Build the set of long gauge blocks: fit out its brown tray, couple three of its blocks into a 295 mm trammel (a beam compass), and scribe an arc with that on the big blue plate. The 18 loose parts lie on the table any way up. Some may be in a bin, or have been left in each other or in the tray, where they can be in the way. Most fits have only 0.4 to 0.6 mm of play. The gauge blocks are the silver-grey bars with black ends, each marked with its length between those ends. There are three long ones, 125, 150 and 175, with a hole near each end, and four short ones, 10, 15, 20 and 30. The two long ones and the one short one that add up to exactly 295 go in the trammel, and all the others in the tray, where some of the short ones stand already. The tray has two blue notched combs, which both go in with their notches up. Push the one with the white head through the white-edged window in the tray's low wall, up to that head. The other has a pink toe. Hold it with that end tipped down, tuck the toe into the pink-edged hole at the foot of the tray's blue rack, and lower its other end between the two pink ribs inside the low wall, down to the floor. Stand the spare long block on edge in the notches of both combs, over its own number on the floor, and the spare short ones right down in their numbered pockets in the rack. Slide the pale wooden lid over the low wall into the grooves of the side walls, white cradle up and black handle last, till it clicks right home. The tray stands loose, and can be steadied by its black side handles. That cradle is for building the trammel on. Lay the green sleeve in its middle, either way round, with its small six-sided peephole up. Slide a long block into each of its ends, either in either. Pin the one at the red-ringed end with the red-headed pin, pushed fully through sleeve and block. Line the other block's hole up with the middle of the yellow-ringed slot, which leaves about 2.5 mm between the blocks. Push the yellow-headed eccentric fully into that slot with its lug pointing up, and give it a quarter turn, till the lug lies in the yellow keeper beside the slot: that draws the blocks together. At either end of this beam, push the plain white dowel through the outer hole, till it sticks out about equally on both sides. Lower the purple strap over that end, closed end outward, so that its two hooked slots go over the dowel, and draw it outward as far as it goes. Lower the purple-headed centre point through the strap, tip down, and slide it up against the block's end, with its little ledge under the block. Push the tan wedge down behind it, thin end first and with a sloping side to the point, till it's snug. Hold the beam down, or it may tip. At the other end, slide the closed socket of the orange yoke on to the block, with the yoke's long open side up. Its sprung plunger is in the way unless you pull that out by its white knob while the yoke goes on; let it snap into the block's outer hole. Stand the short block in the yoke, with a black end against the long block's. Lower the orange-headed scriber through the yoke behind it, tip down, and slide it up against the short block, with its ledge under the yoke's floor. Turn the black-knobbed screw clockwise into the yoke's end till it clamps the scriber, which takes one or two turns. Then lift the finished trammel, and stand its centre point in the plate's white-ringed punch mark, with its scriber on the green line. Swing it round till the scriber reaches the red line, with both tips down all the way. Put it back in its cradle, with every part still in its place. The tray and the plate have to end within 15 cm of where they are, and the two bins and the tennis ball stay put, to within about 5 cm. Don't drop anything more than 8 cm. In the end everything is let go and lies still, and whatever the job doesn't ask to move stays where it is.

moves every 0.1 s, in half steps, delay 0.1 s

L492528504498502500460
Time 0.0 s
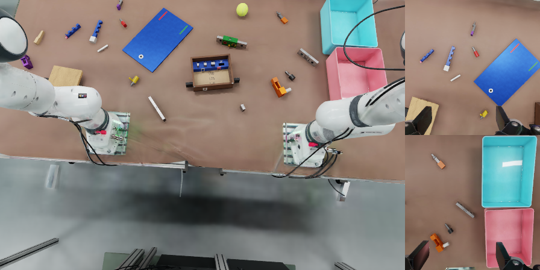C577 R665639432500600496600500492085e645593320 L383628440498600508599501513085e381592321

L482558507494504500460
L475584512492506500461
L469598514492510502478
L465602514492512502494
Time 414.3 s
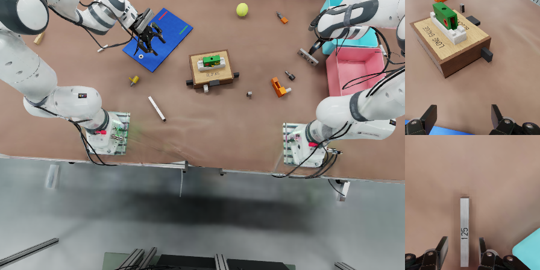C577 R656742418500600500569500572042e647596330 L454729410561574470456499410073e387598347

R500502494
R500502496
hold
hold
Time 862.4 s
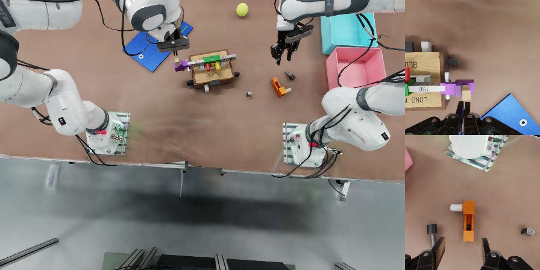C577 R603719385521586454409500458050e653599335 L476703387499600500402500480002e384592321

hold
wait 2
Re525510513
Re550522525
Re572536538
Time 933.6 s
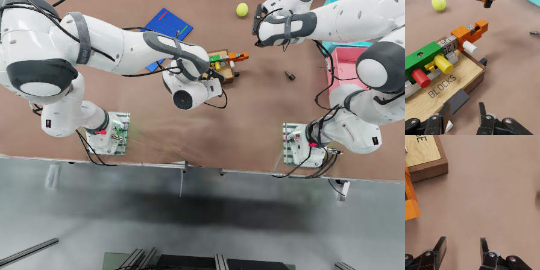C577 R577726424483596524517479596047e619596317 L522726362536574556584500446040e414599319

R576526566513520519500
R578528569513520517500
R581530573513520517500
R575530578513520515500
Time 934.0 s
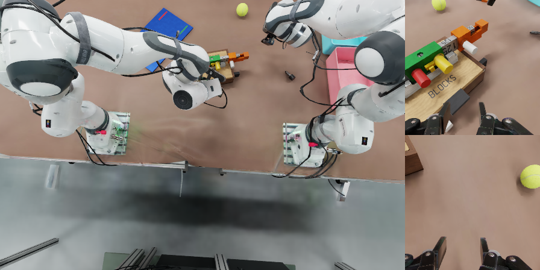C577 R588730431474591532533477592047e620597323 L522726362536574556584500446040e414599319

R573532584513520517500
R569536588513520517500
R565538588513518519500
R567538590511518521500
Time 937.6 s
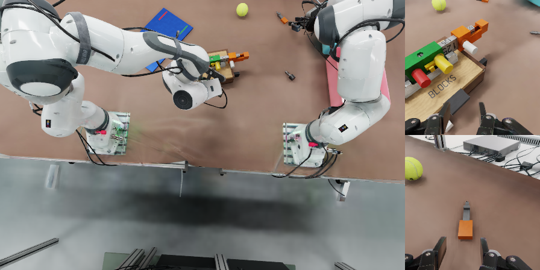C577 R636749473451558565580499561047e618625363 L522726362536574556584500446040e414599319

R498494496
R498494496
R498494496
R498494496
R498494496
R498494496
R487508511
R477518523
R474524528
R474532534
R482540533
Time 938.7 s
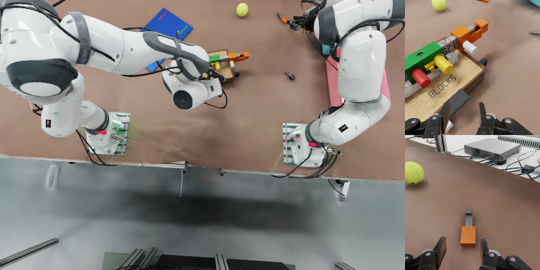C577 R633748474450556566579500561047e618625363 L522726362536574556584500446040e414599319

R490544533
R494546530
R498540526
R499536524
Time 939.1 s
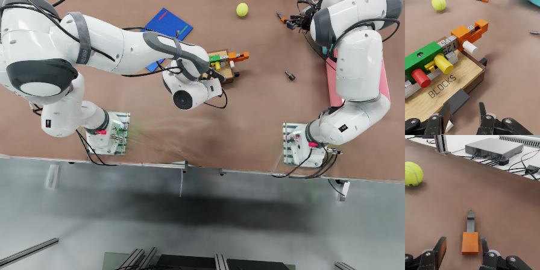C577 R630751477449556566579500561047e617627365 L522726362536574556584500446040e414599319

R499534524
R499534524e483538517
R498534526e483540517
R499534522
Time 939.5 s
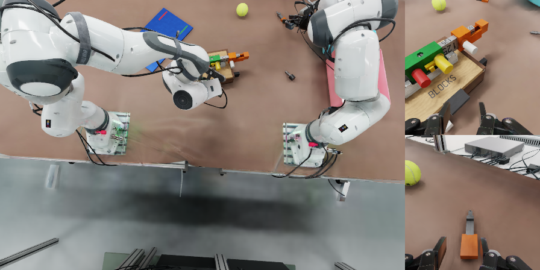C577 R629752479449556566579500561047e616630366 L522726362536574556584500446040e414599319

R499532516
R499528512
R501524510
R501522510
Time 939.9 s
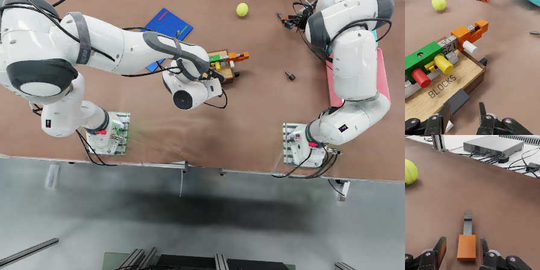C577 R629754481450556566580500561047e615632367 L522726362536574556584500446040e414599319

R500520508
R500520508
R500516506
R502510504
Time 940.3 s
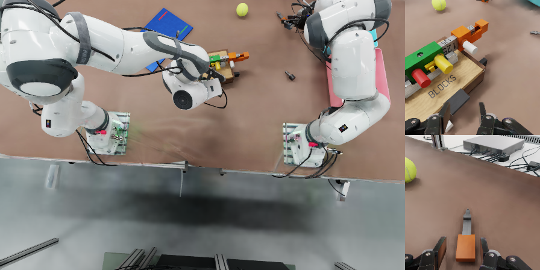C577 R629755481450557565579500561047e615633368 L522726362536574556584500446040e414599319

R502502502
R504496500
R504492500
R504492498
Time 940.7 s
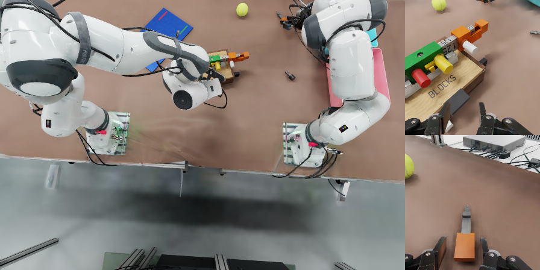C577 R629757482451558565579499561047e614635368 L522726362536574556584500446040e414599319

R502494498
R498496496
R496496496
R496496496
R498496496
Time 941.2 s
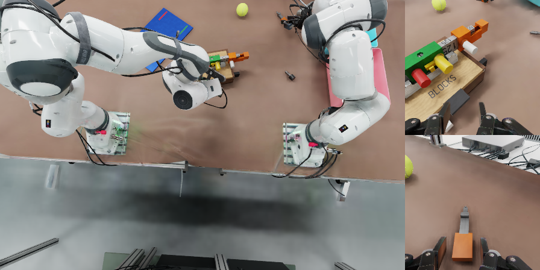C577 R629757482451558565580499561047e614635368 L522726362536574556584500446040e414599319

R500496496
R500496496500502502460
R500496496500502502460
R500496496500500502460
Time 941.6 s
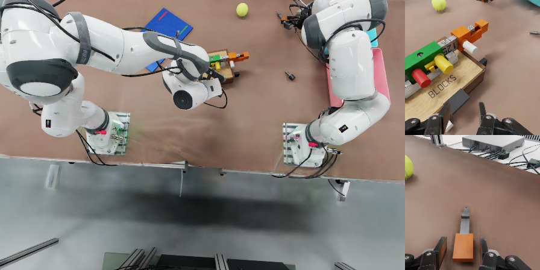C577 R629757482451558565580499560038e614635368 L522726362536574556584500446040e414599319

R500498496500500502470
R500498496500500502475
R500498496500500502475
R500498496502500502475
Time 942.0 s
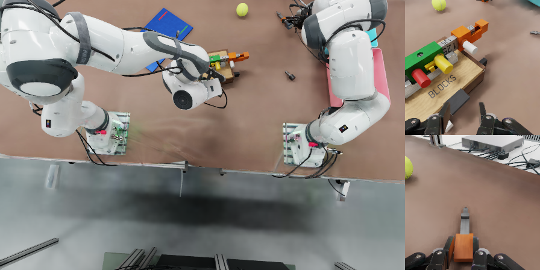C577 R629757482451558565580500560026e614634368 L522726362536574556584500446040e414599319

hold
hold
R496498500
R496498502
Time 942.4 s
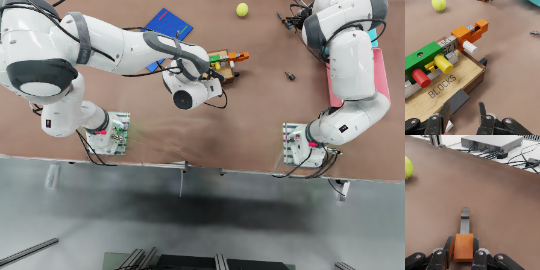C577 R629757481451558566580500560026e614634368 L522726362536574556584500446040e414599319

hold
hold
hold
hold
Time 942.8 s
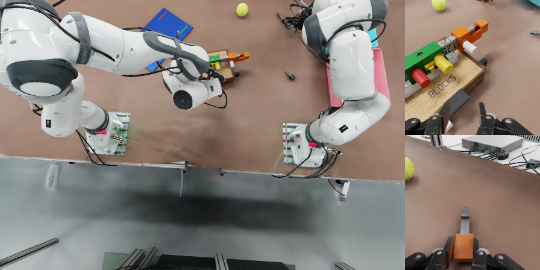C577 R629756481451557566580500560026e614634368 L522726362536574556584500446040e414599319

hold
hold
R502470500
R502442500
